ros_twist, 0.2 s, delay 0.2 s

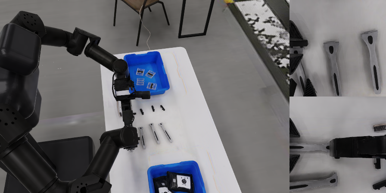R 385 -66 20, 1 38 -92, 100 -3 0, 28. L 393 18 19, 1 -46 -89, -6 -89 46, 21. Camera 377 -625 1163, 9 59 -81, 99 -16 0

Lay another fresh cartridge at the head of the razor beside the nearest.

right_twist: {linear: {x: -0.005, y: 0.003, z: 0.050}, angular: {x: 0.00, y: 0.00, z: 0.00}}
right_gripper: {position: 0.030}
left_twist: {linear: {x: 0.022, y: 0.094, z: 0.113}, angular: {x: 0.03, y: -0.18, z: 0.00}}
left_gripper: {position: 0.021}
